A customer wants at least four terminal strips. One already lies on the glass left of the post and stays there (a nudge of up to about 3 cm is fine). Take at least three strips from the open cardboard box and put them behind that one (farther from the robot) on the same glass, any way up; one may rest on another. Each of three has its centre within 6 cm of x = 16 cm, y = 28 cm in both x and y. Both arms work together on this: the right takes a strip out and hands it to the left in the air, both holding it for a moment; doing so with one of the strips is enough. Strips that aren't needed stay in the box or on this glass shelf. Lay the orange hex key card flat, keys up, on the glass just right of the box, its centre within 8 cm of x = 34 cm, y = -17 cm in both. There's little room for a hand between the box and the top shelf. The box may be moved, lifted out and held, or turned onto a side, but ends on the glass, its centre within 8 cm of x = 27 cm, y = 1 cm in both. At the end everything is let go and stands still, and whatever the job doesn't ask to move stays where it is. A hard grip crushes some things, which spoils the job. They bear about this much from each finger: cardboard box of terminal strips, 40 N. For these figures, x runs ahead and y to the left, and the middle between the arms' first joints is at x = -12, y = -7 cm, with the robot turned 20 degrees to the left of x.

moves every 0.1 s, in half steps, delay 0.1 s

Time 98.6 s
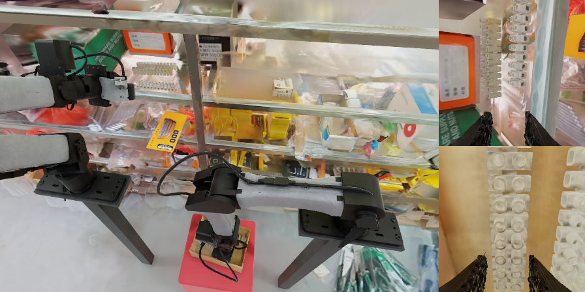C552 R506747317495600502537500593034 L434611395538551578496585447027

L504496472494508500500
L504498470494508500500
L504500472492508501500
L504504476492506501500
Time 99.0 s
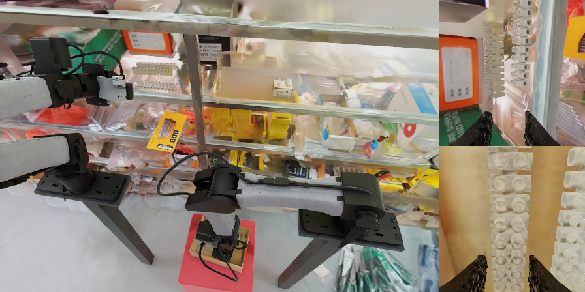C552 R506747317495600502537500593034 L434609394538550578495585448027

L502508480492506501500
L502512480492506501500
L503512482494506500500
L503510484494506498500
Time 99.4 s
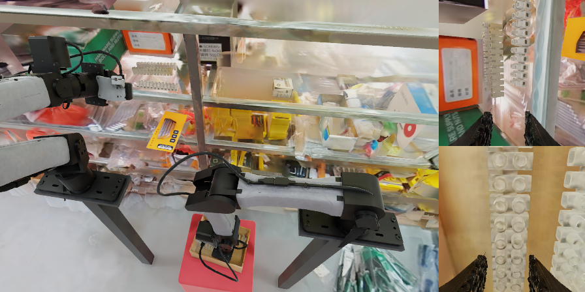C552 R506747317495600502537500593034 L434609393539551577495585447027

L503508484494506498500
L503508486494504498500
L505506488
L504504494
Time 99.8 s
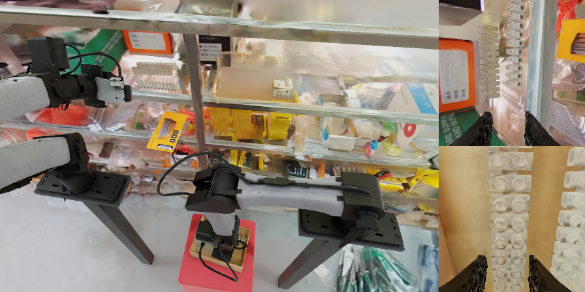C552 R506747317495600502537500593034 L434609391540552575494584445027

hold
hold
hold
hold
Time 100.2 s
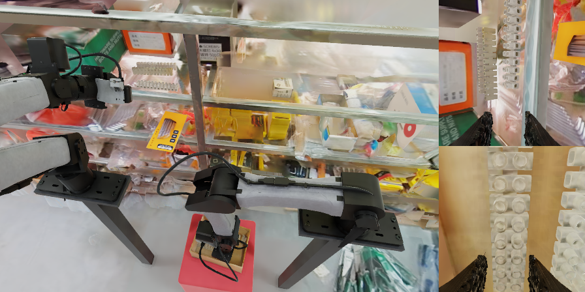C552 R506747317495600502537500593034 L435610391541552575494583445027

R496500500500500502475 L500498502502500500524
R498500500500500502475 L500498502502500502524
R496500500500500502488 L500498502502500502513
R496500500500500502489
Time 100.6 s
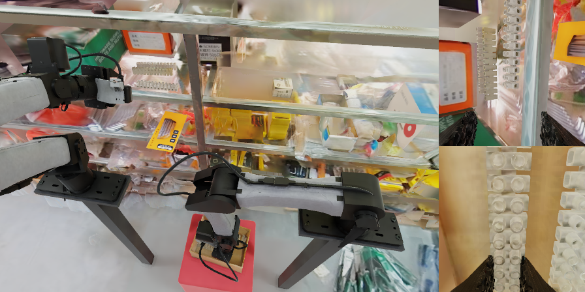C552 R506747317495600502537500593021 L435610391541552575494583445050

R498500500500500502489
R498500498500500502489
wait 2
R498470500
R496440500
R490442501
R458424507501500510490
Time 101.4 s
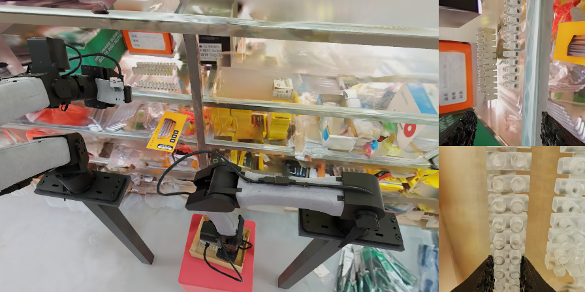C552 R514743315499600501537499593021 L435610391541552575494583445050

R441414511501500514490
R448394506501498512490
R454420505499498510490
R462422505495500512490
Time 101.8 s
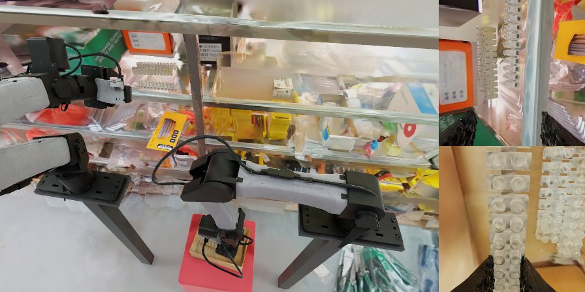C552 R509731316496600502537500593021 L434610391540552575494583445050

R470418504491500513490
R480402504489502513490
R466422503489500515490
R466422505485502517490
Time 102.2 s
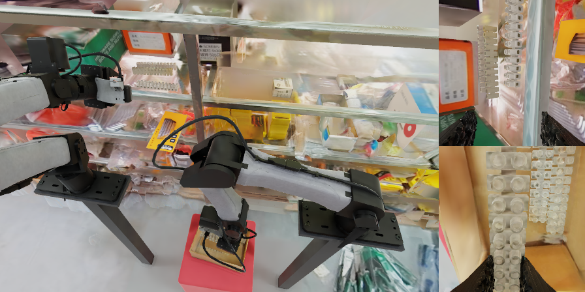C552 R511720317494600499538503592021 L434610391540552575494584445050

R474418506479504520490
R490402507473508518490
R484422503479504518490
R484424501477504518490
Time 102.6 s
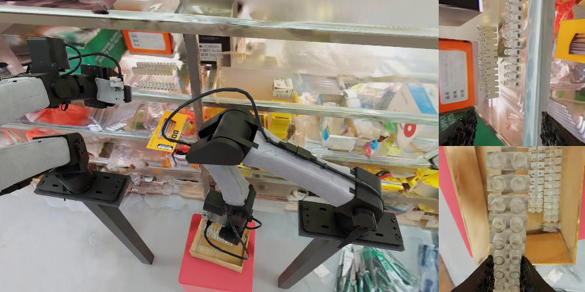C552 R512708320488599492544512589021 L434610391540552575494584445050

R492420499475504518490
R504406500471508516490
R496422502475506514490
R498422498473506514490 L523510482492508501500
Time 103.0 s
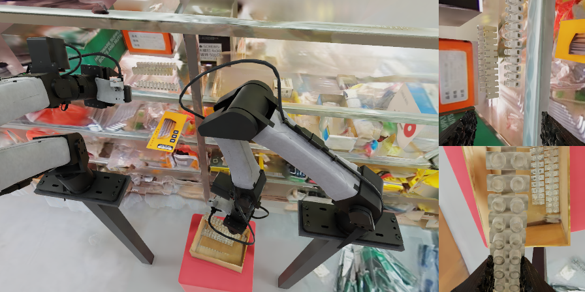C552 R514698322481597484548523585021 L434610391540552575494584445050

R507418491471506514490 L546518468486516501500
R519402487465508513490 L565526453480522504500
R511420491471506510490 L547526458480514504500
R503420492471506512490 L543526461478510502500
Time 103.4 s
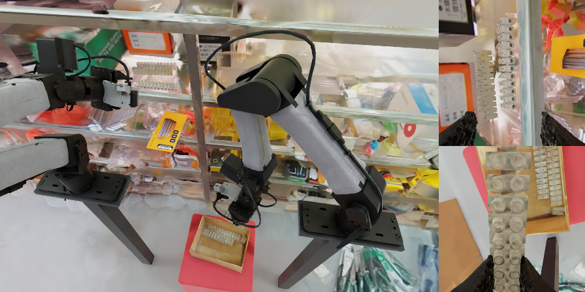C552 R517687325475594477552534578021 L444611387548555568484582445050

R507414485469506512490 L545524462478510502500
R507398487465510515490 L561522457478514502500
R505418488471508512490 L540514469484508501500
R501420486469508512490 L540510473486508501500
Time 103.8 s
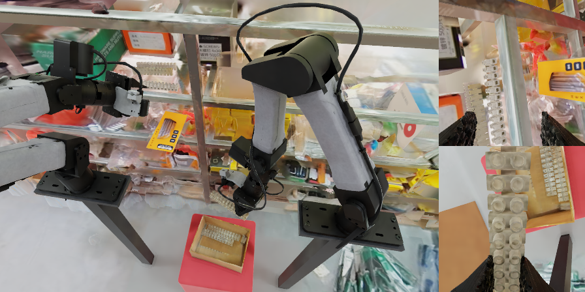C552 R518675328468590471555543571021 L454613381555559559475579444050

R499414484467508515490 L548508470486512501500
R495402490467512517490 L567506463486520501500
R484392503469514520490 L569508461486522501500
R476390504470514522490 L567508463486522503500
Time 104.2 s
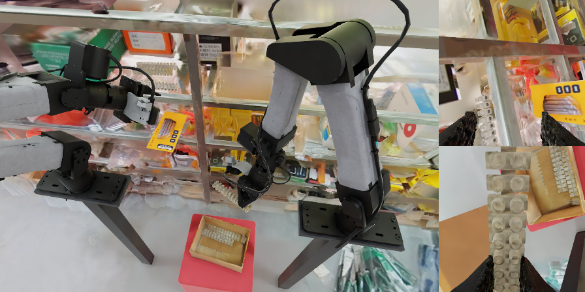C552 R519665329461585465558552563021 L463614374561563548466576444050

R472392506472512522490 L566506467490522501500
R469390512472512522490 L566502467490522501500
R465386515472512524490 L564502467492522501500
R463384515472514524490 L564500467492522501500
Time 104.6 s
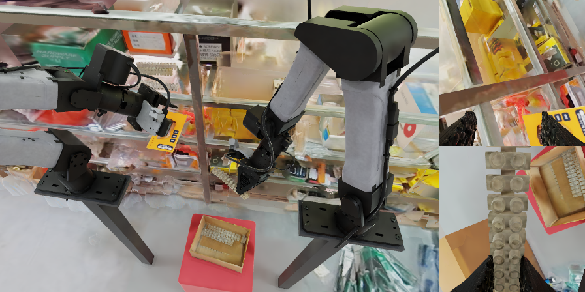C552 R516653334452579462558561553021 L474617366566568533454571447050

R470404504477510520490 L547498480494514498500
R470404506480510522490 L547500480494512498500
R467398515480512522490 L552504476494514500500
R462388527480514526490 L564502469494520500500
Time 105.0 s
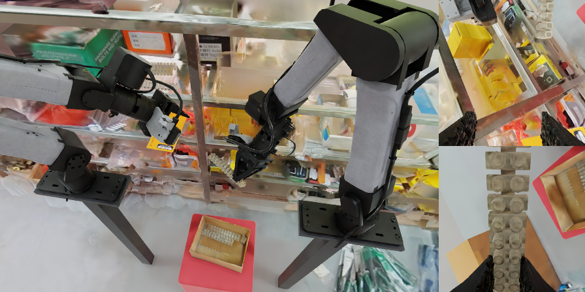C552 R514644336445573460556568547021 L481620361567571522445568451050

R464398525484512523490 L553500480494514498500
R475424508485508519490 L548508494496506496500
R483446491485504513490 L546516502
R485454489487504511490 L546520504
